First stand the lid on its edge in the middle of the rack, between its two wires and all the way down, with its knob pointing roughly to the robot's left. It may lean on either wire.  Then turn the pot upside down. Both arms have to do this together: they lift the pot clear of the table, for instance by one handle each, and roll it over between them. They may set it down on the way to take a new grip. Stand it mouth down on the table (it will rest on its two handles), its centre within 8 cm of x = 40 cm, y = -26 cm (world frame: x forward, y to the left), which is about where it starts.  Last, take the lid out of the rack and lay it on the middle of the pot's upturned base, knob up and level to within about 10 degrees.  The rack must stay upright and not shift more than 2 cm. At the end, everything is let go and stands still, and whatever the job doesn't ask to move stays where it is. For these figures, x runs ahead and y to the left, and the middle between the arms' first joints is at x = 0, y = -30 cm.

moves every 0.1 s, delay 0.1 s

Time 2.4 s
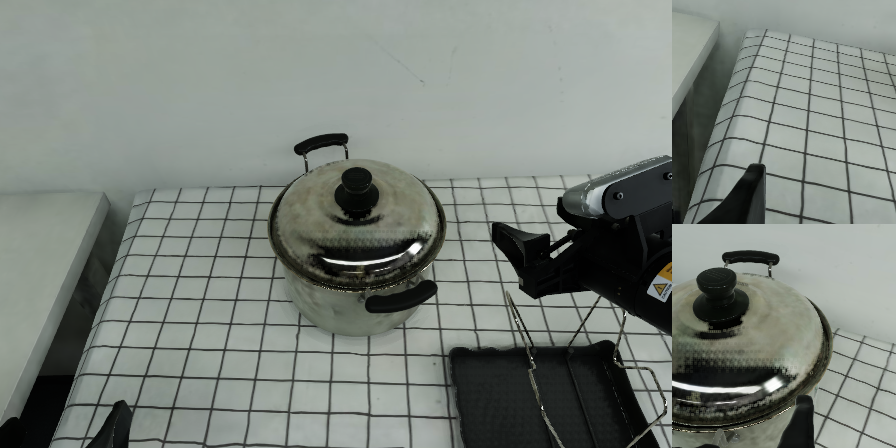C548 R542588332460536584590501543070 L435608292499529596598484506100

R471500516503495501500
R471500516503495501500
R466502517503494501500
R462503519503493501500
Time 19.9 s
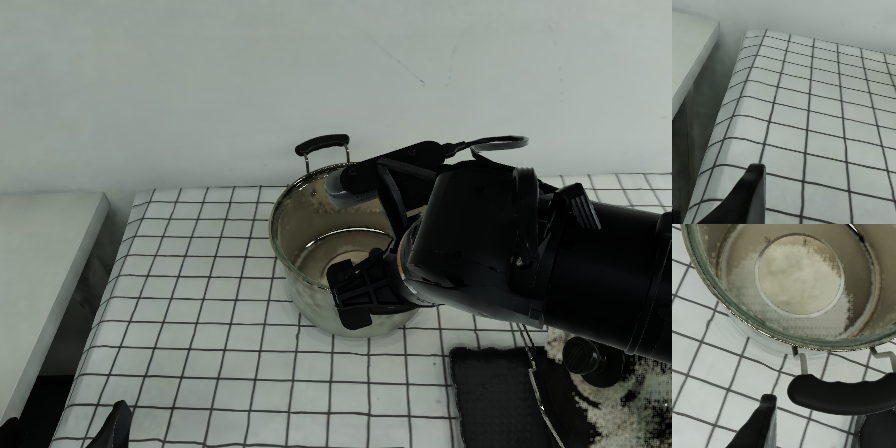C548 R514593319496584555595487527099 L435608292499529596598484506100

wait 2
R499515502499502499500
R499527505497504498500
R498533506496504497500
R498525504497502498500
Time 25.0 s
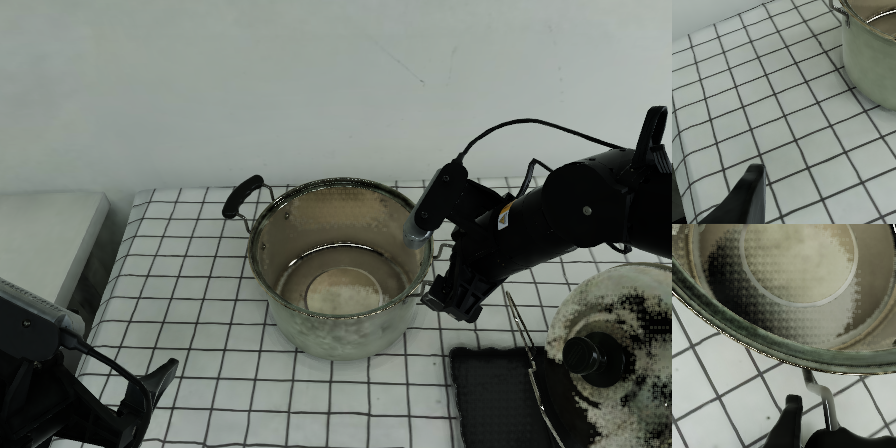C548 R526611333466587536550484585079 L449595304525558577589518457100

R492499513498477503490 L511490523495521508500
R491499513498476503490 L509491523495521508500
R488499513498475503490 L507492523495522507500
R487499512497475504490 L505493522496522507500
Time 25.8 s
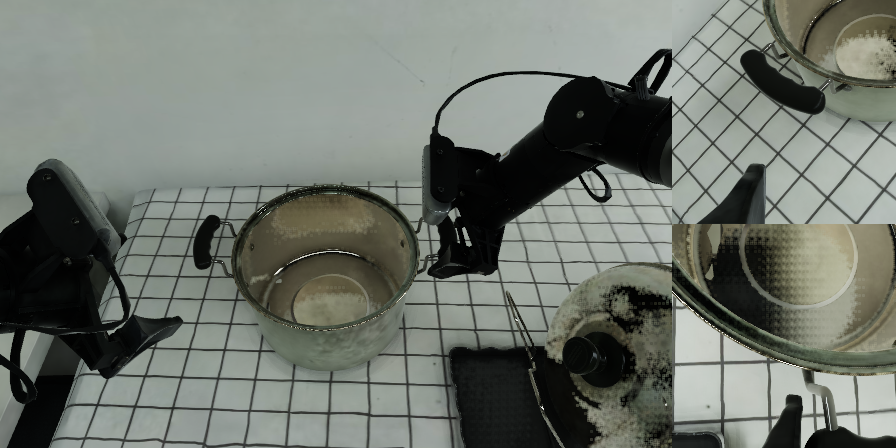C548 R525611344453587517507484598079 L451592318541572556560525424100

R489499500496489503490 L503497508498510501500
R490500497496492503490 L503497507498509500500
R491500496496493503490 L502497507499508500500
R491500495496494503490 L501498508499509501500
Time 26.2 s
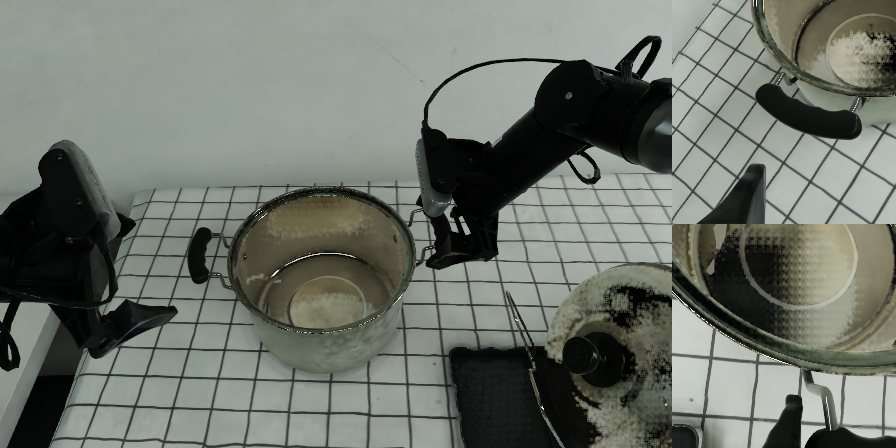C548 R523611347451586512496484599079 L451592321545574550550525417100

R491500495496494503490 L501498508499510501500
R490500495496494503490 L501498507498510501500
R491500494496495503490 L501498505498507500500
R491500493496496502490 L501498502499504500500
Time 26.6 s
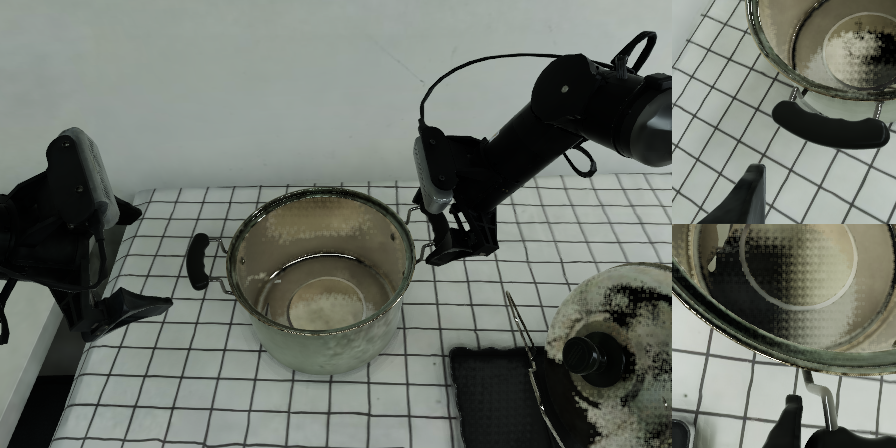C548 R523611348450586510492484598079 L450592324548575545542525413100

R492500492496497502490 L501498500
R492500492496498502490 L502498499
R492500492496498502490 L502498499
R492500492496498503490 L502498499
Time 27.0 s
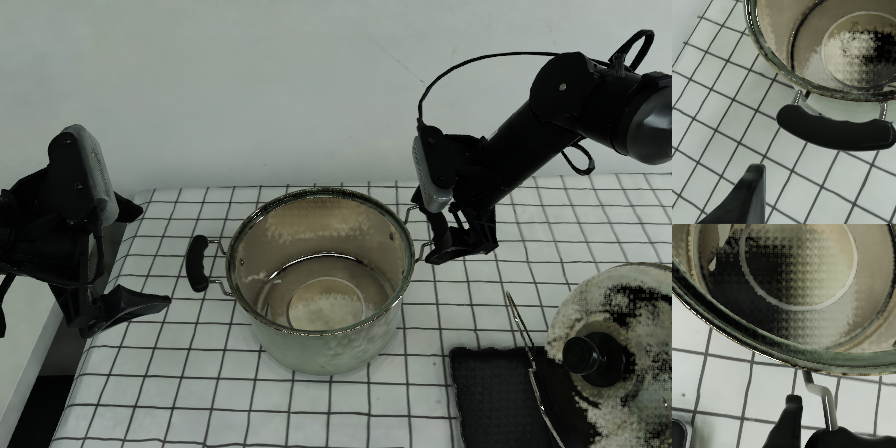C548 R523611348450586509490484598079 L450592325549576544540525412100

R493500492497498502490 L502498499
R494500492497499502490 L502499499
R496500494497499501490
R497500495
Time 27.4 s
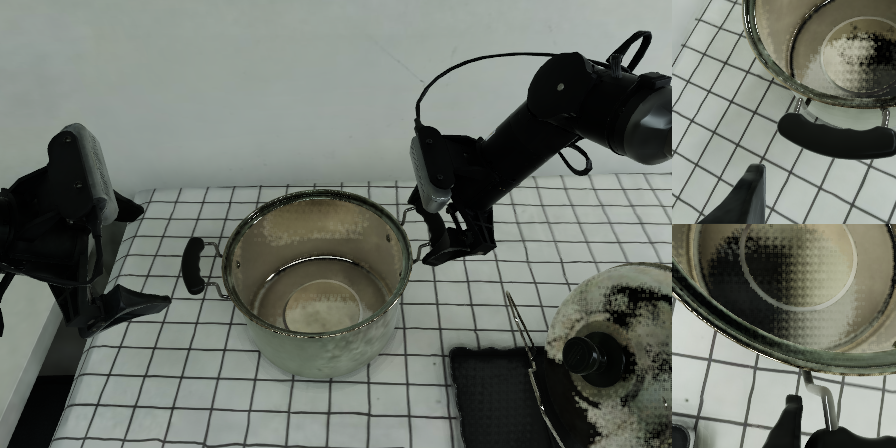C548 R522611347449586507489485598079 L451591324549576543540525412100

R499500496
R500500498
hold
hold
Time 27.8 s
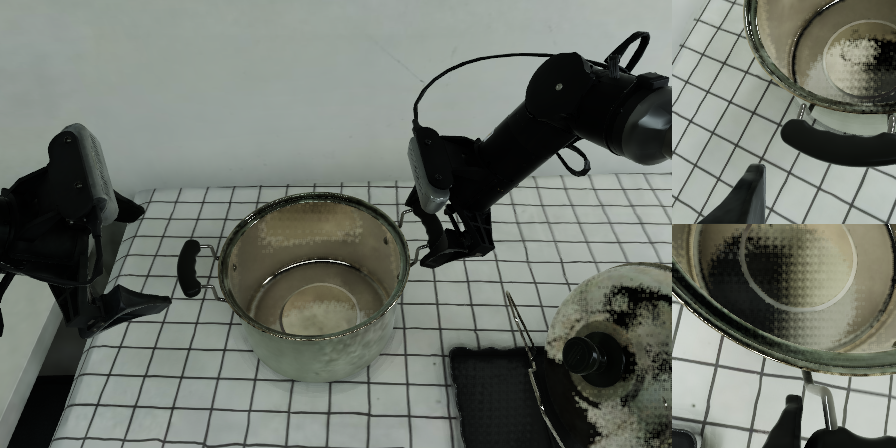C548 R521611347448585506489486598079 L451591324549576543539525411100

L503512508496504497500
L507524516493508494500
L507522514494507494500
L509521513495506494500
L510519512496505495500
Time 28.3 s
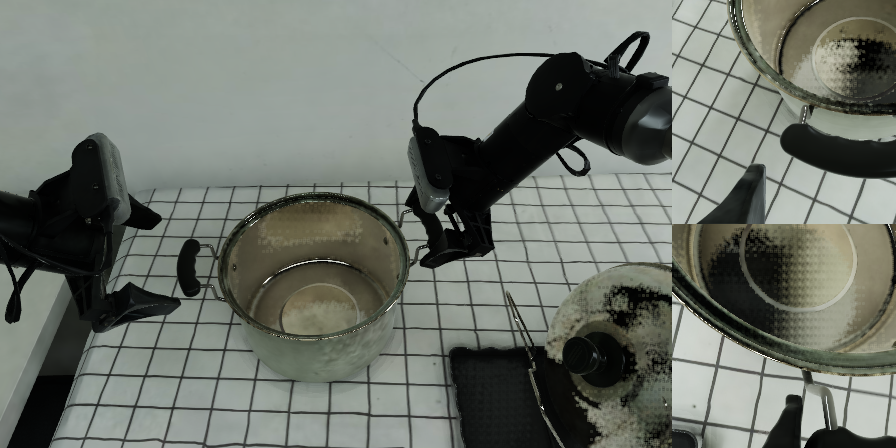C548 R521610347448585506489487599079 L451598328555576534535517408100

L511518512497504495500
L511516509498503497500
L511513508
L509510508
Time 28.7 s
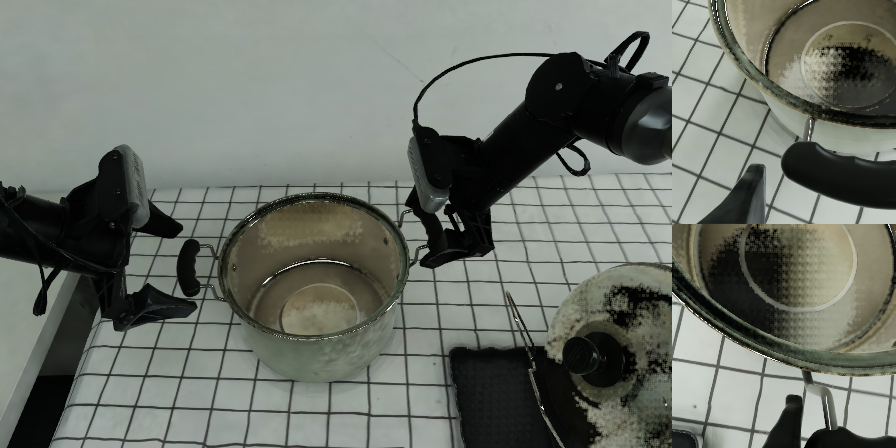C548 R521610346448585506489487599079 L454605331560575528531510405100

L507509507
L506508506501499499500
L505508504
L505509503
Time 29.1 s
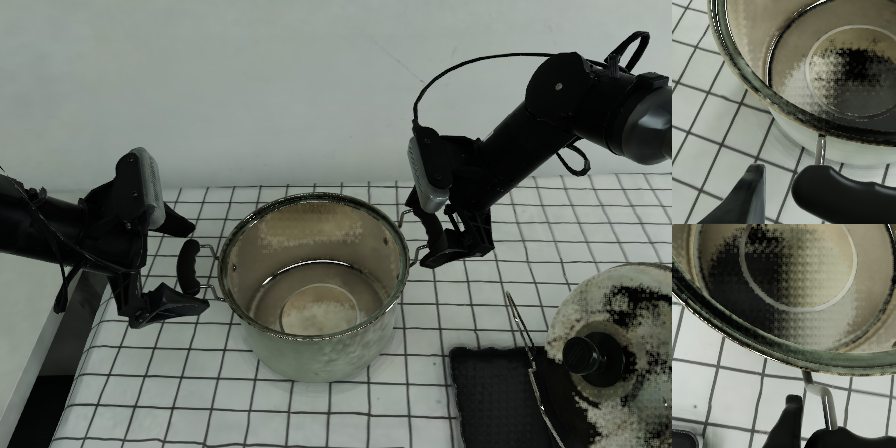C548 R521610346448585506489487599079 L457607333561574528530511405100

L505509502
L505509501
L504507500
L502505500
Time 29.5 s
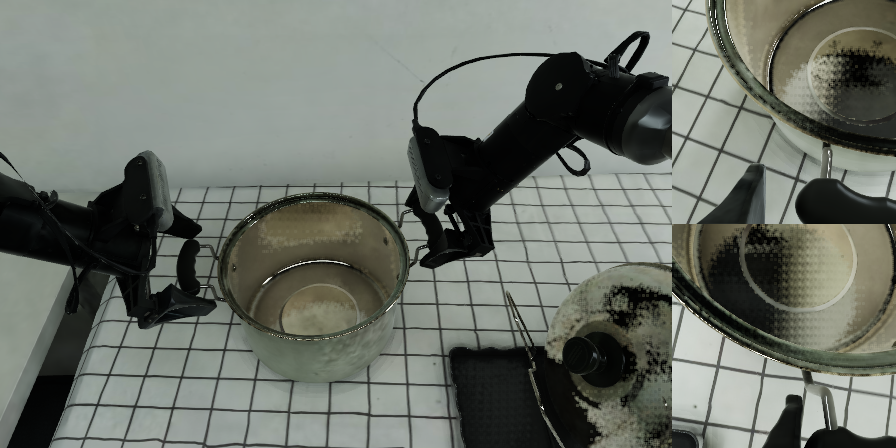C548 R521610346448585506489487599079 L458608334561574528530511405100

L501504500
L501503500
L501503499499499500460
L500502499499499500460
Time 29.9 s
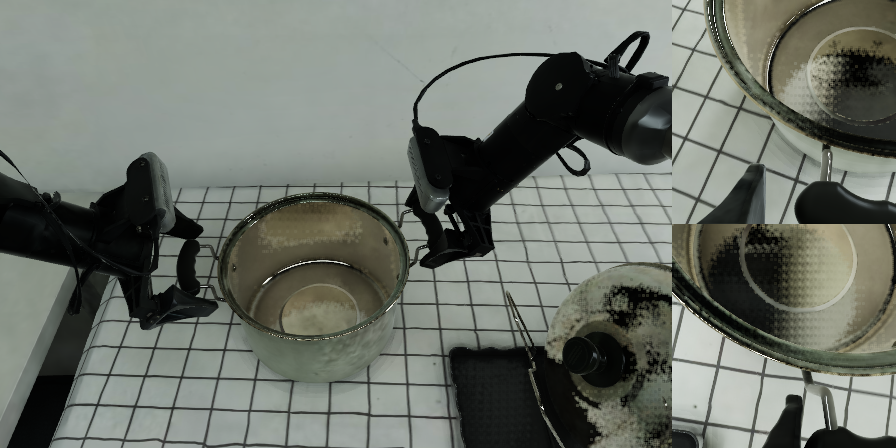C548 R521610346448585506489487599079 L458609334561574528530511405093

L500502499499499500460
L500502500500499500460
L500502500500499500460
L500502500500499500460
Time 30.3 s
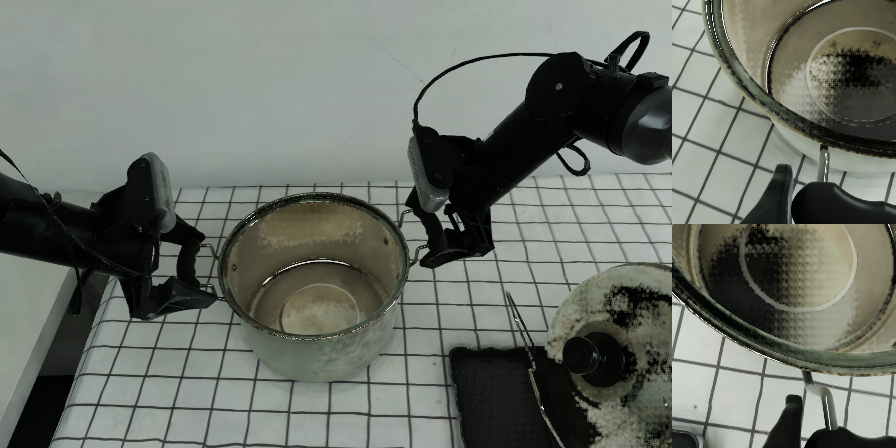C548 R521610346448585506490487599079 L458609334561574528530511405079

hold
hold
hold
hold
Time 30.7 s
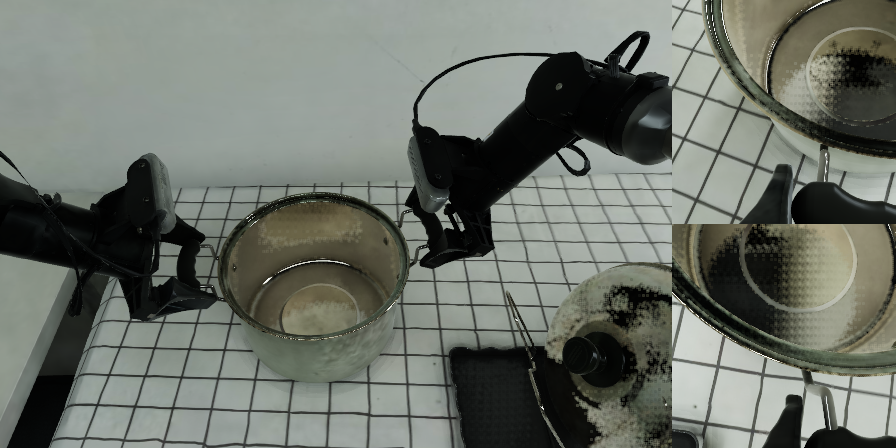C548 R521610346448585506489487599079 L458609334561574528530511405079

hold
R501499499 L502496498
R502498498501499501490 L503491496500499499490
R505495495502498501490 L507479490502498497490
R507492493504497501490 L510467485504496496490
R506492496504497501490 L508468489504497496490
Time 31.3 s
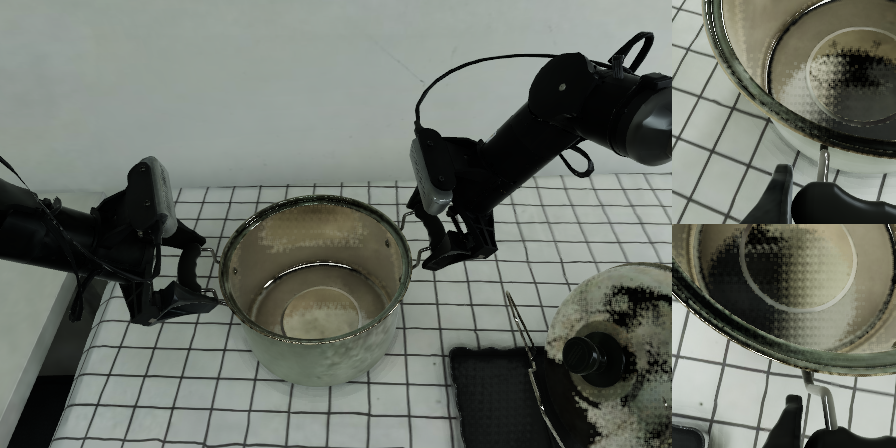C548 R522610345448585504488488599079 L459609331561574528531511406079

R506491499506497501490 L510458491506496494490
R507489500508497501490 L513448491509496492490
R509490500508496501490 L516444489510496491490
R509491500508496501490 L519440487510496490490
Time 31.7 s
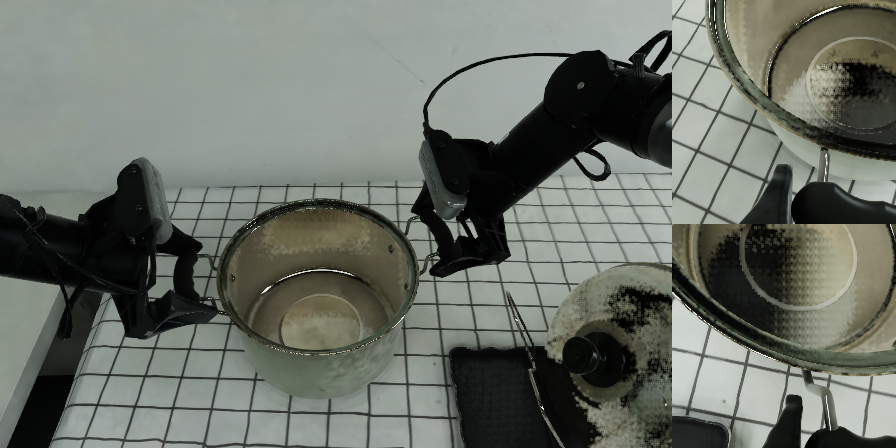C548 R523608341446584503486487598079 L461603326561573531534511407079

R509492499508496501490 L521438485510496489490
R508493499508496501490 L521440485510496489490
R507493497508496501490 L522440483510496488490
R506492496508496501490 L523440482510497487490
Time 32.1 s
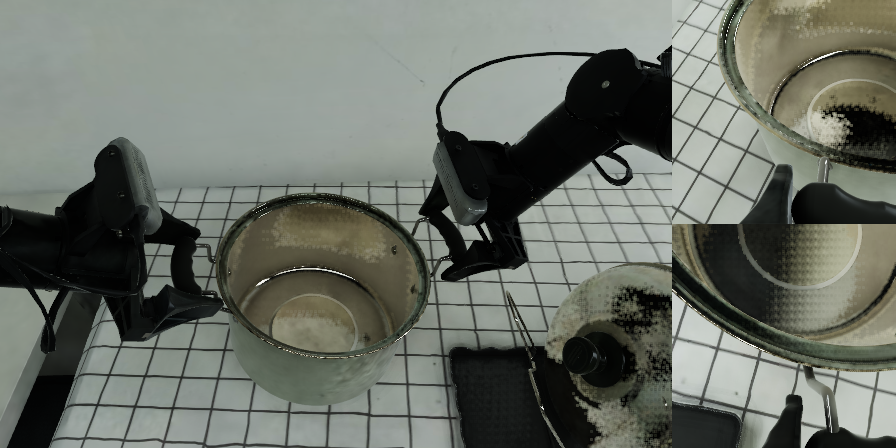C548 R525606338444583503482485597079 L465591320563567538539514409079

R505493496508496501490 L523441483510497487490
R504492494507496502490 L524440482510498486490
R503493491507496502490 L525440480509499485490
R502493490506497502490 L525441480509499485490
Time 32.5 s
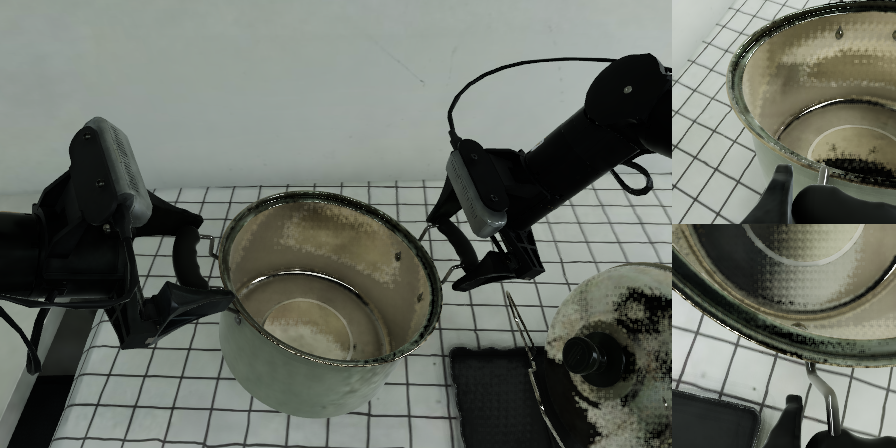C548 R527605333443582501479484597079 L470580315567560544544515412079

R500493486505497503490 L525441478508500484490
R499493482505498504490 L526440476507501482490
R498493481504498504490 L526441476507502482490
R496494476503499505490 L527441476506503481490
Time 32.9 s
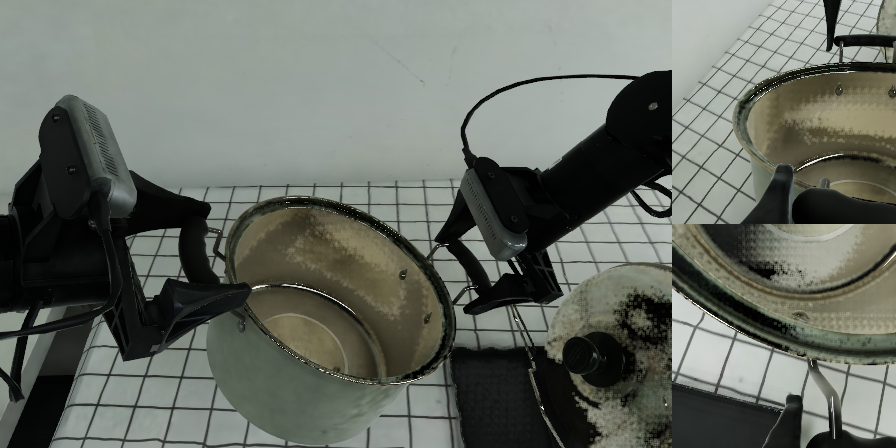C548 R528605325441581498479487597079 L476570308573551547547513413078

R494494471501500506490 L527440475505504479490
R493494471501500506490 L526441476504504479490
R491493469500501507490 L524444477503505479490
R489492467499502507490 L522447478502505479490
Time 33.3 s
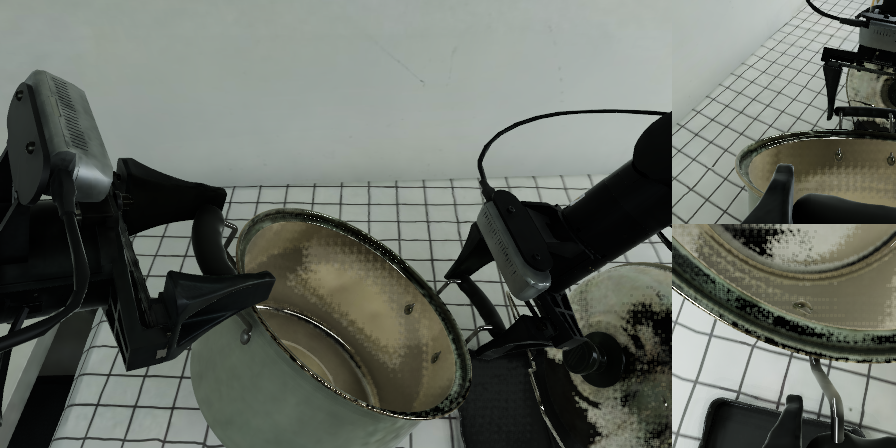C548 R529605313438578493481494598079 L483560303580539546548505412078

R489493468499503507490 L521451478501505479490
R488491467498504507490 L519454480500506479490
R488491466498505508490 L518458481499507480490
R488491468498505508490 L516462482498507481490
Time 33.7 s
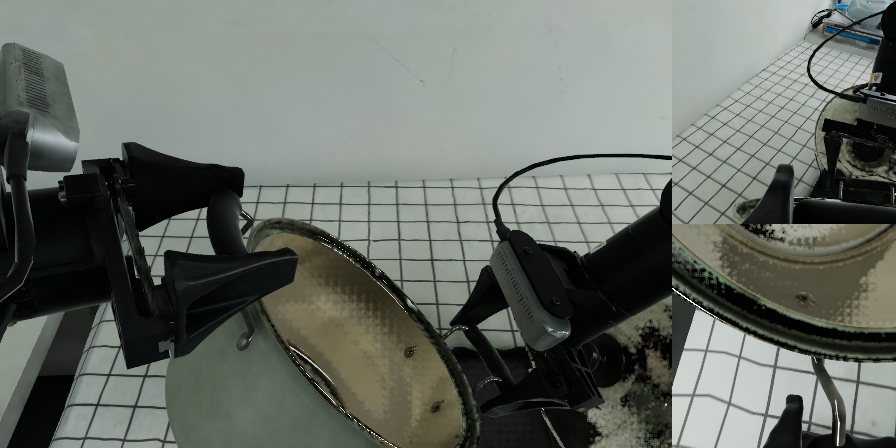C548 R527605299434574488487505599078 L488552299586525544546494412078

R488490468497506508490 L515465483495507481490
R488489467495506509490 L514467486493507481490
R488488473497506508490 L512469487494507482490
R487486472495507509490 L512471491491506482490
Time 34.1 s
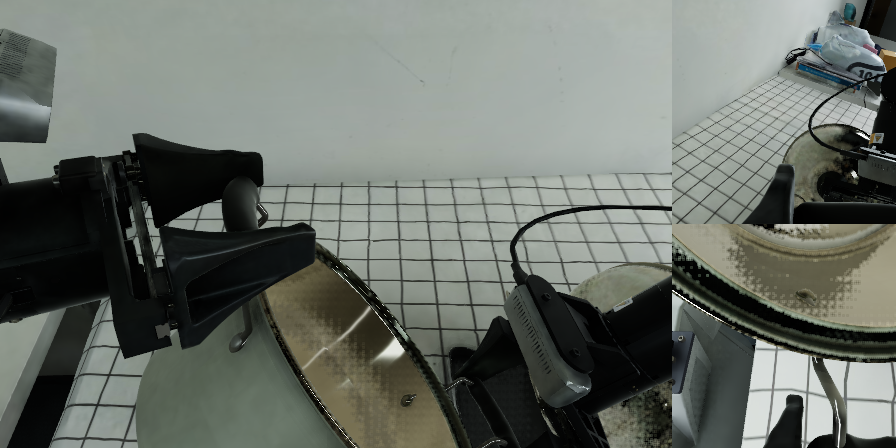C548 R525604286428568485495517598078 L491546297591514540542482411078

R487485470493508510490 L512472493489507481490
R489487481496506508490 L510475493492506485490
R489485484496507509490 L509476496490506485490
R488482483495509511490 L508477499488506484490
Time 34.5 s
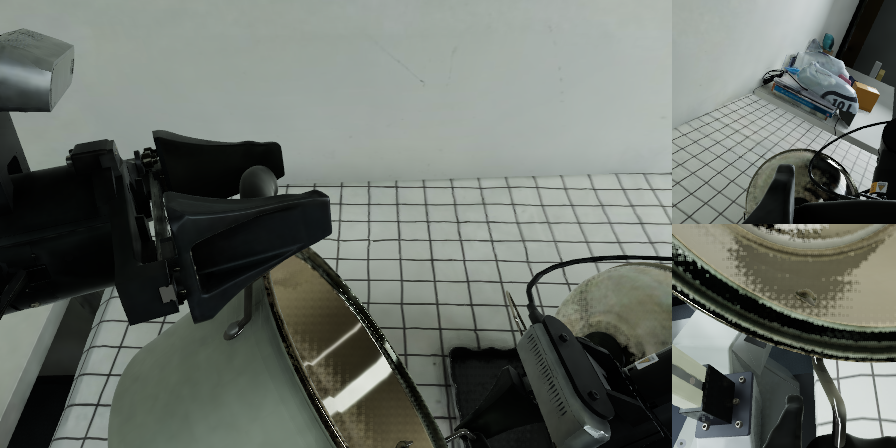C548 R522602275422560482503532595078 L494544298593507537537468413077

R488478481492511513490 L508479502485505484490
R488476483491512514490 L506480505484505484490
R489475488491512514490 L504482507483504485490
R490474491491512514490 L502483509483503486490
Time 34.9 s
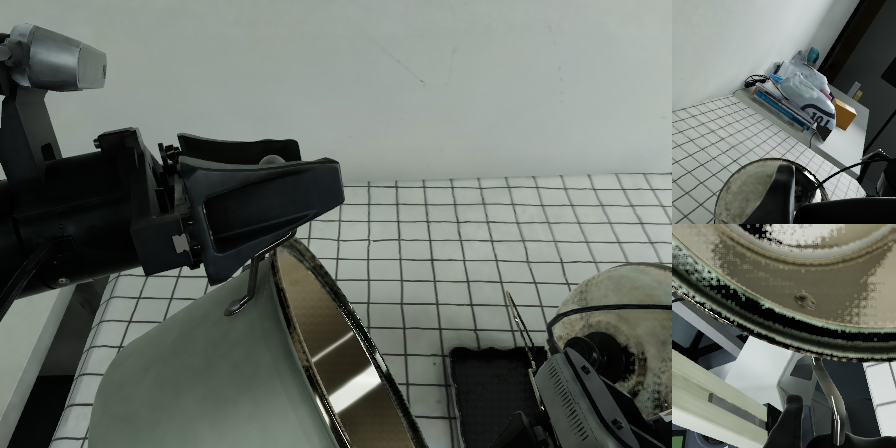C548 R519598265415549482510549587078 L496544302594503535532451419077

R492473495491513514490 L501484510483502487490
R493472498491513514490 L499485511482501487490
R494471502491514514490 L497487513482500487490
R496471506491515513490 L495488515482499487490
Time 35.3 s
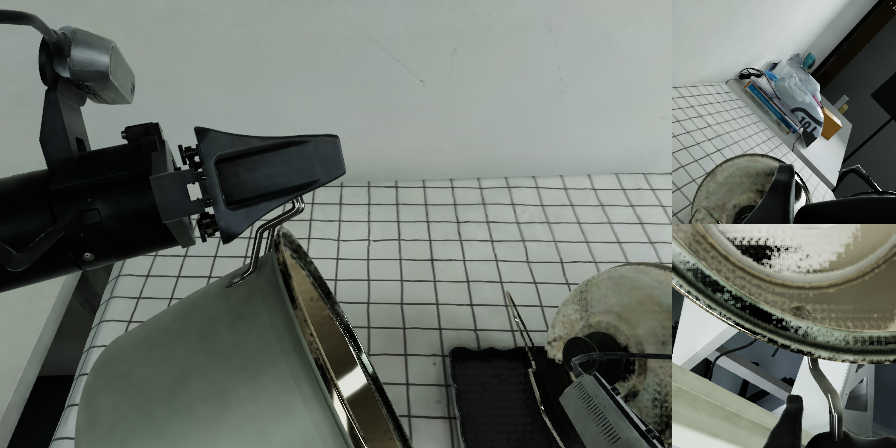C548 R518593260408536485514566573078 L496547307593503536529435430077

R497471510490515513490 L493490517481498487490
R498470513489515513490 L492492518480498488490
R499471517488516512490 L490495520480497488490
R501471520488516511490 L489497522479496488490
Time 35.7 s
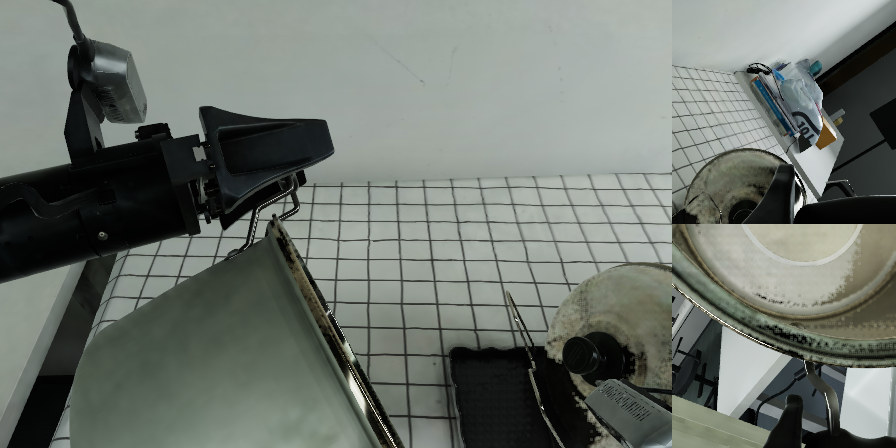C548 R517587260403524492516581557078 L494552314592506540529421445077

R502472524487516510490 L487499523479496488490
R503473528486516509490 L486501525479495488490
R503474532486516508490 L485503526478494488490
R504474535485516507490 L484504526478494488490
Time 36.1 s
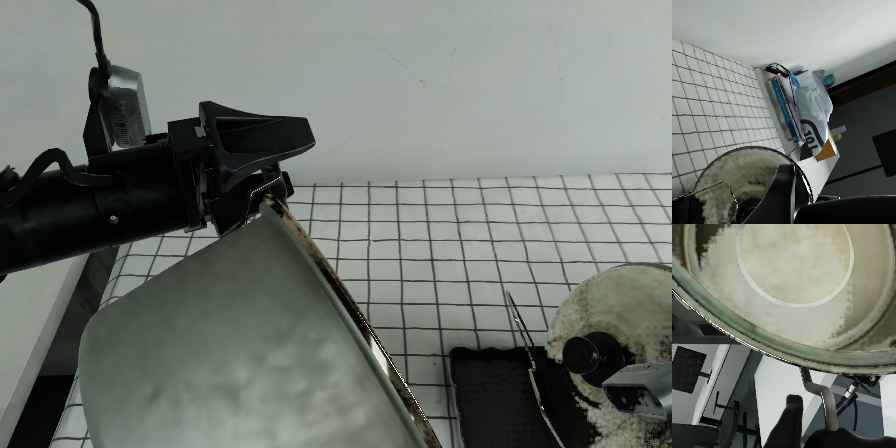C548 R518582264401517502516591537078 L490560322589512544529411465077

R504475539484516506490 L483505527477493488490
R505476543484517506490 L483506528477492489490
R506477547484516505490 L482507527477492489490
R507479550483516504490 L482509527477492489490
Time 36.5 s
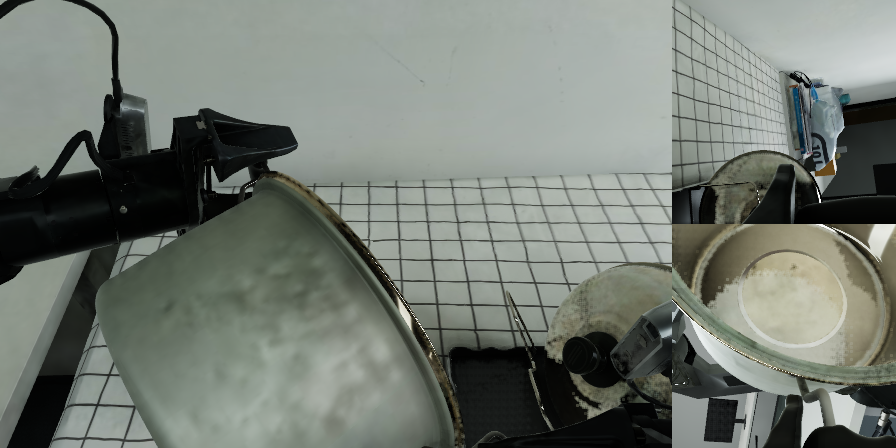C548 R519578273402515511516598514079 L485570331586520548529405488077

R509482555483517502490 L482510527477491489490
R511485558482517501490 L482511526477491490490
R510487547488515501490 L487500519484493490490
R511491550489515500490 L488499517484493491490
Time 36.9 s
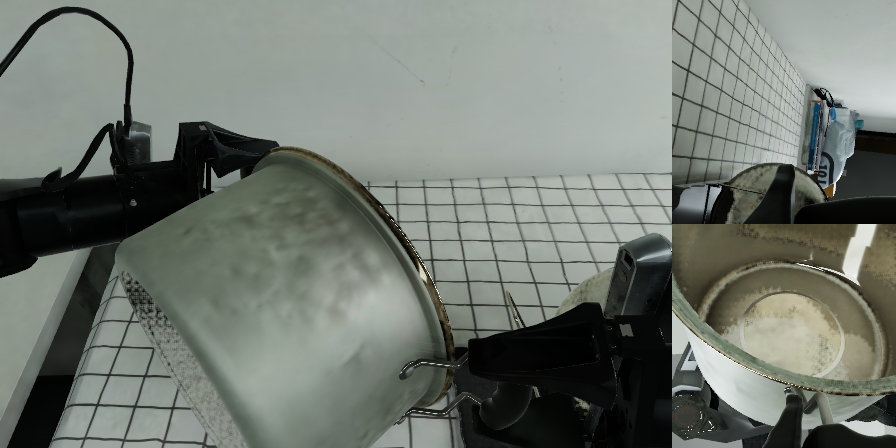C548 R520575285403518516517598491079 L481581338582530549528405513077

R513494555487516500490 L487501518483492491490
R513494552489516500490 L488498517485492491490
R515498556488517498490 L489500516484492491490
R516500562487518497490 L489502517483491492490
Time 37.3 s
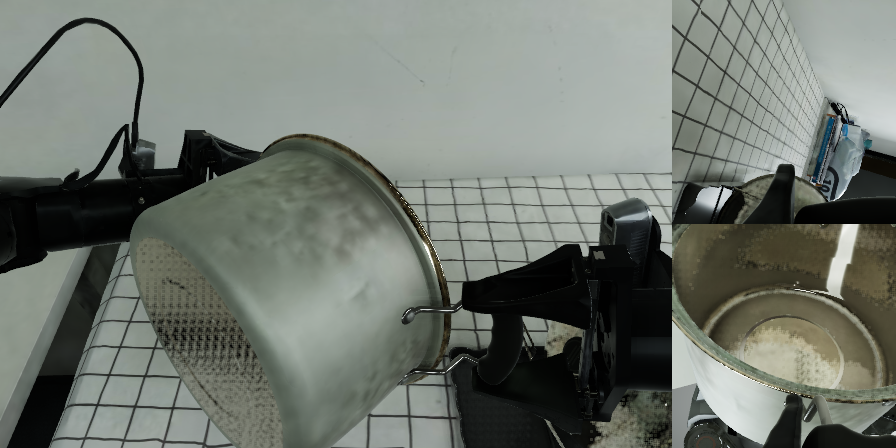C548 R521576293404522517518595476079 L478588342579538549527408529077

R517500560488518497490 L489499516485492492490
R518505562487518496490 L490500515484492492490
R519509565486519495490 L491501514484491492490
R520509563488519495490 L492499513485492492490
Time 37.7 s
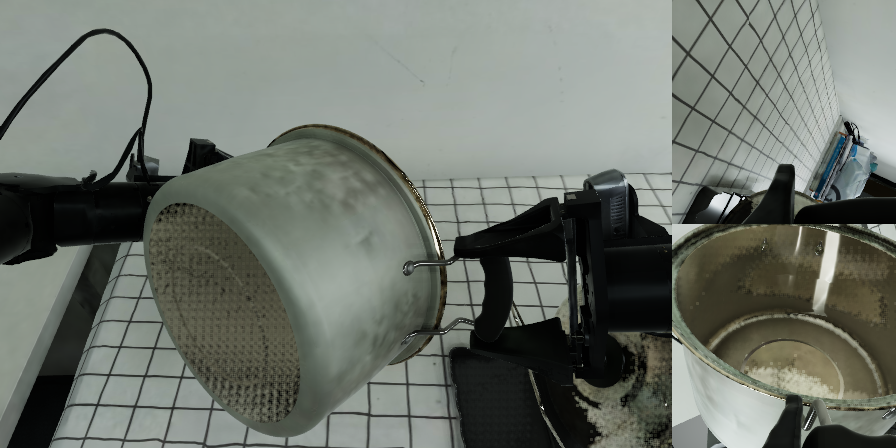C548 R522577304406528517520590460079 L475597346575546547525414545077

R521514565487519494490 L494500512485492492490
R522517567486520493490 L495499512484492492490
R523518565487520493490 L496497511485492493490
R523522565487520492490 L498497509485493493490
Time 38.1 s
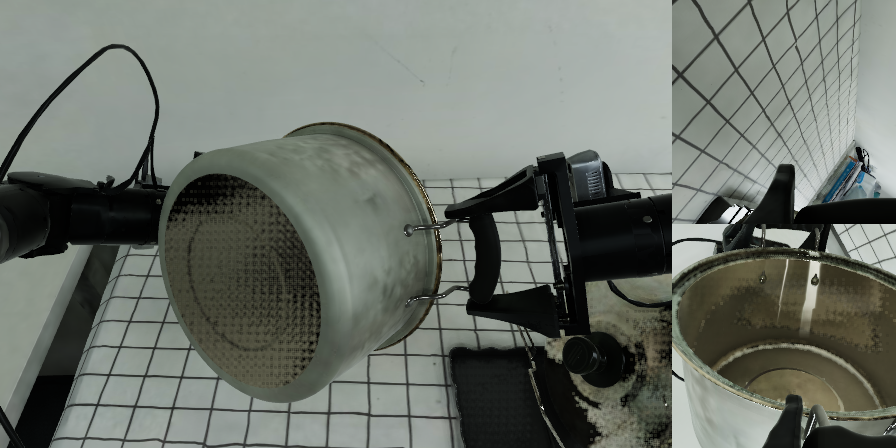C548 R523581315408536516522581445079 L473605349571555544522424561077

R524526566486520491490 L500497509485493493490
R524527564487520491490 L501496509485493492490
R525531563486520490490 L502496508485493493490
R525535562486520489490 L503495507485493493490
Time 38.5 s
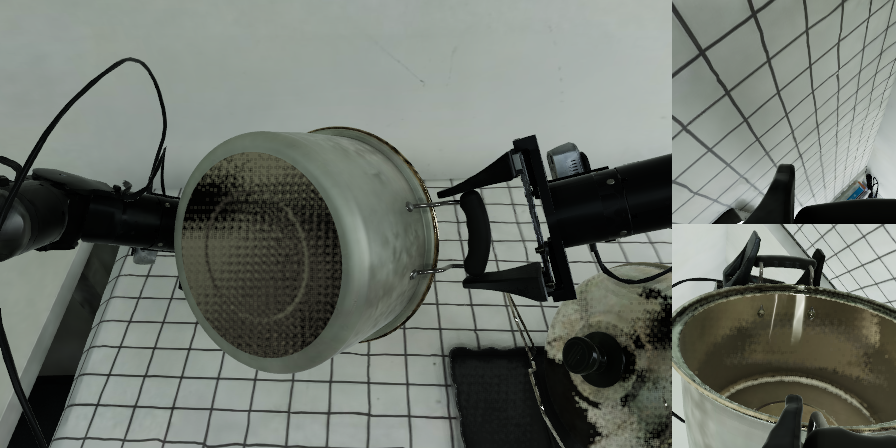C548 R525587326411544513524570432079 L470614350567564538519435574077

R524534559487519489490 L504493507486493493490
R523538557487519489490 L505493506486493493490
R523542555486519488490 L506493506485494493490
R522540551487519488490 L506491506486494493490
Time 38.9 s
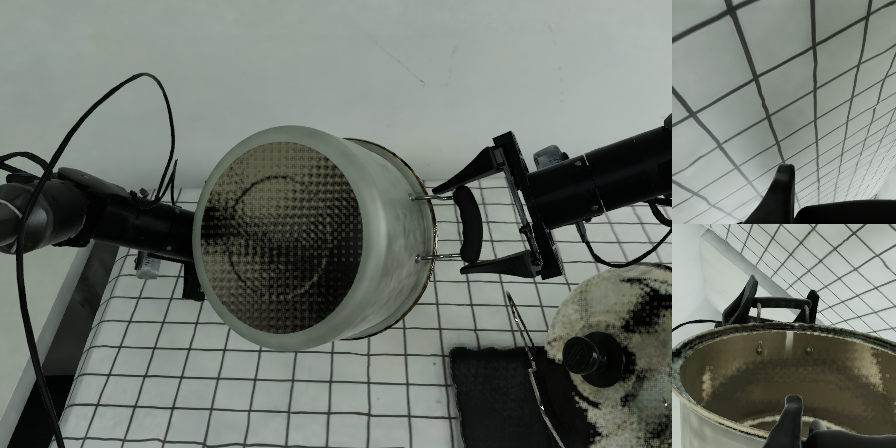C548 R527596336416553509527556422079 L469623351563571530516449585077

R520544547487519488490 L507491504486494493490
R519547544486518487490 L506492503485494494490
R517544541488518488490 L506489504487494494490
R515547536487517487490 L506490504486494494490
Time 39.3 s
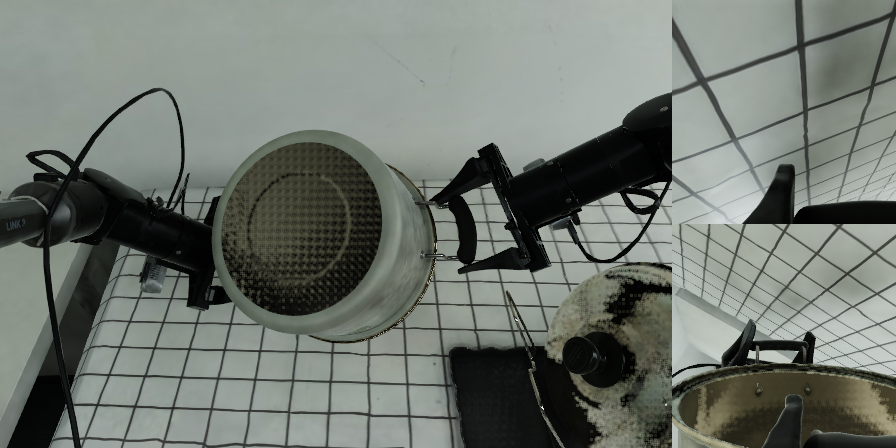C548 R529608343422562504528540413079 L468631350561577520514465593077

R514549533487517487490 L506492504486494495490
R513546530488516488490 L506490504487493495490
R511547525488516488490 L505490504487493496490
R510544522489515488490 L505489504488493496490
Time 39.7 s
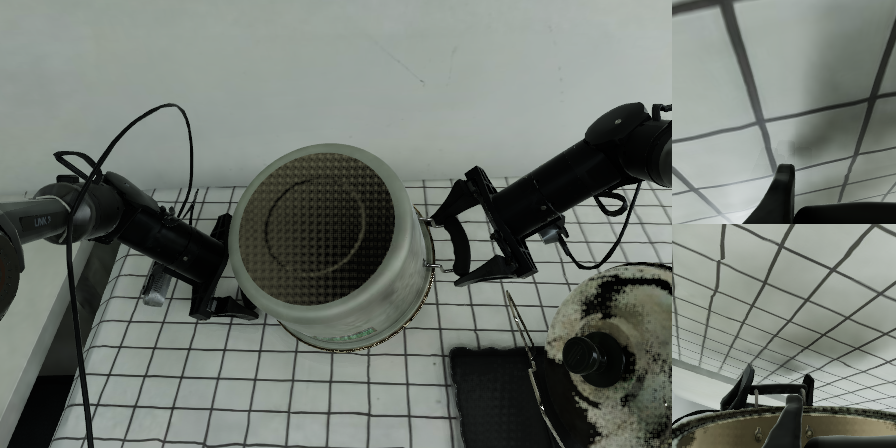C548 R530621347429570497527523407079 L467639347558581507514481597077

R509540520490515488490 L505487505489493496490
R508533519492514490490 L505487506491493496490
R506529515493513491490 L504489506492493497490
R505526514494513493490 L504491507494493497490
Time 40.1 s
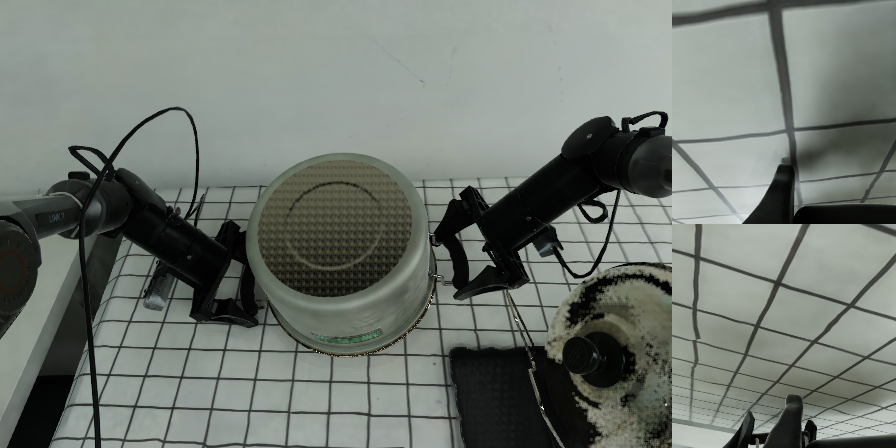C548 R532631348435576492525511404079 L467641346557582498514492599077

R504523513495512493490 L503492507494492497490
R503520512495512494490 L502493508495492498490
R502517512496512494490 L502494508495492498490
R502515512497512495490 L502494509496492498490
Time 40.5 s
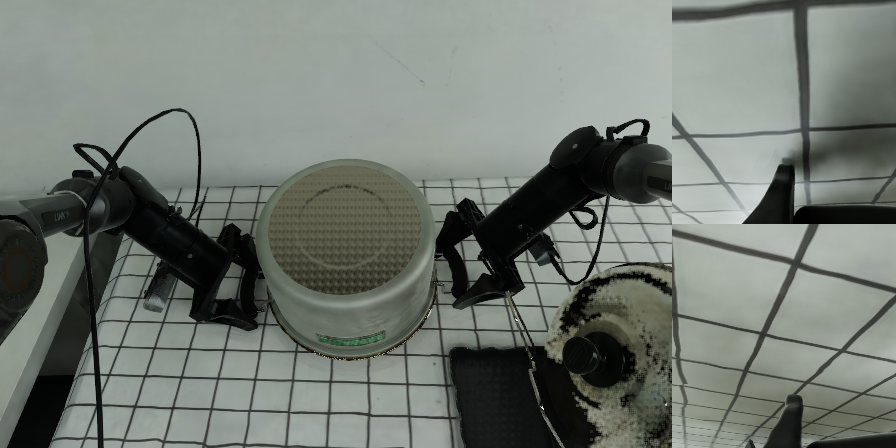C548 R532636348439578489524505403079 L467641345557582494514498599077

R501514512497511496490 L501496509496492498490
R501514511497511496490 L501497508496492499490
R501512511497511496490 L501497508496492499490
R500509511497511496490 L501497508496492499490
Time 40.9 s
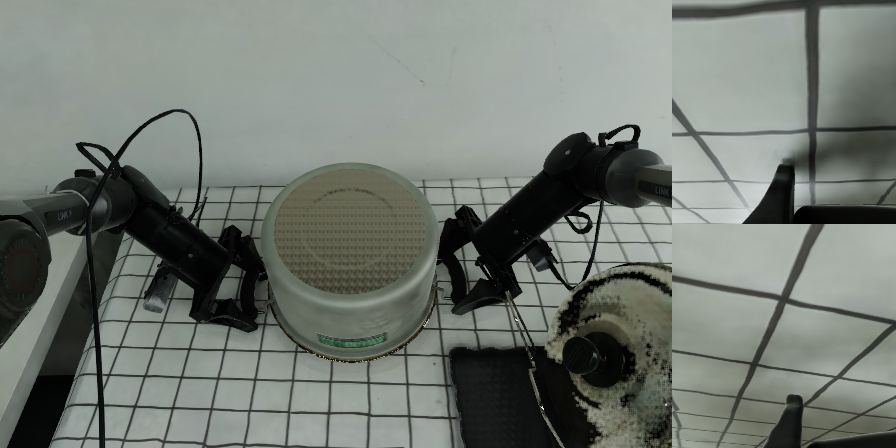C548 R532639348440579488523502403078 L467641344557582492514500599077

R500507511498511497490 L501497508497492499490
R500506510498510497490 L501497508497492499490
R500505510498510498490 L501497508497492499490
R500505511498510498490 L501497508497492499490
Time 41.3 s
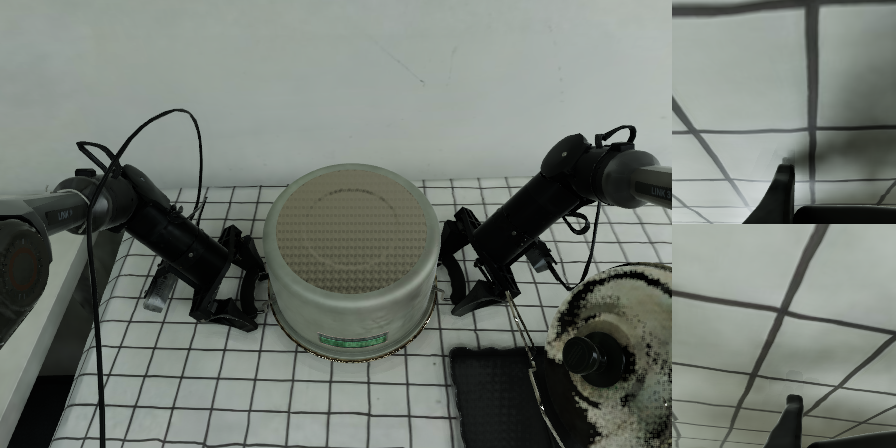C548 R533640348441580487523501403078 L467641344557582491514501599077

R500505510499510498490 L501497508497492499490
R500503510499509499490 L501497507498492499490
R501501508499508499490 L501498507498493499490
R500500508499508500490 L501498506498493499490
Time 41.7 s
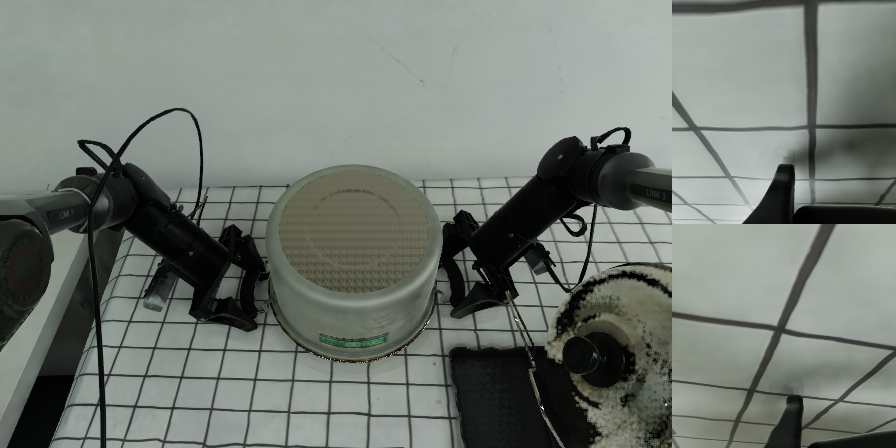C548 R533642348443581487522500402078 L467641344557582490514502599077

R500499507499508500490 L501498506498493499490
R500499507499507500490 L501498505498493499490
R500499506499507500490 L501498505498493499490
R500499506499506500490 L501498505498493499490
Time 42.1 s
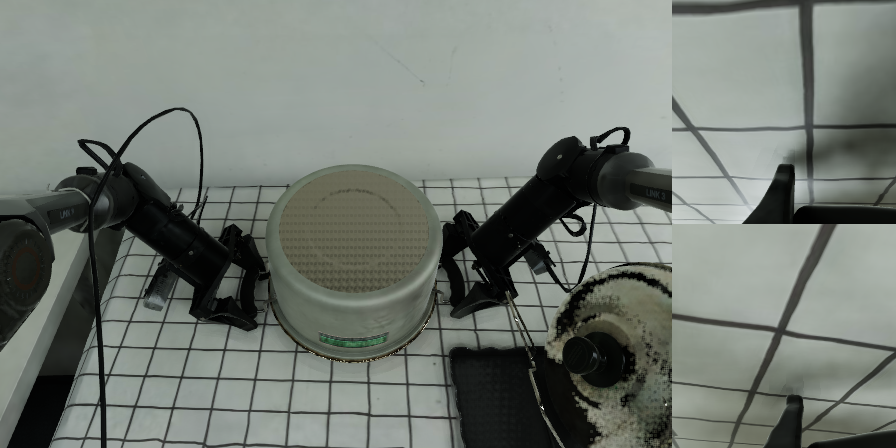C548 R533642348443581487522500402078 L467641344557582490514502599077

R499499505499506500490 L501499505498494500490
R499499505499506500490 L501499505498494500490
R499500505499505501490 L501498504498493499490
R499499504499505501490 L501498504498493499490
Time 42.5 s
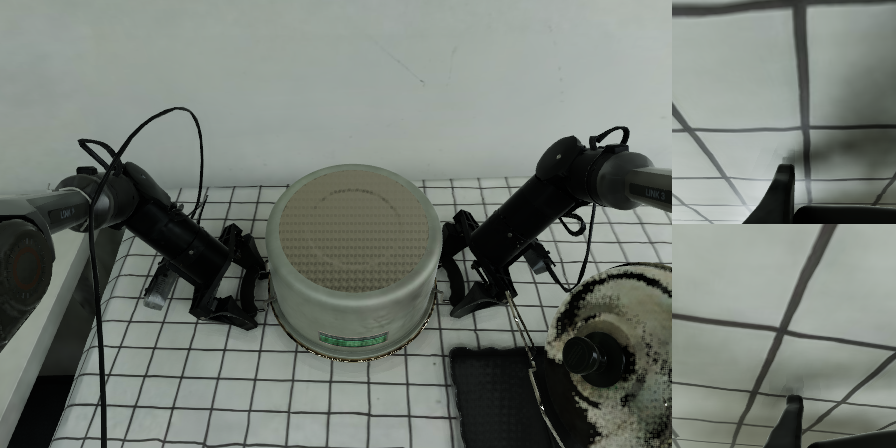C548 R533642348444582488521500402078 L467641345557582490515502599077

R499499504499505501490 L501499503498494500490
R499500504499505501490 L501499503498494500490
R499500504499505501490 L501499503498494500490
R499499504499505501490 L501499503498494500490
R499500504499505501490 L501499503498494500490
R499500504499505501490 L501499503498494500490
R499499504499505501490 L501499503498494500490
R499500504499505501490 L501499503498494500490
R499500504499505501490 L501499503498494500490
R499499504499505501523 L501499503498494500524
R499500504499505501523 L501499503498494500524
R499499504500502501518 L501499502500497499519
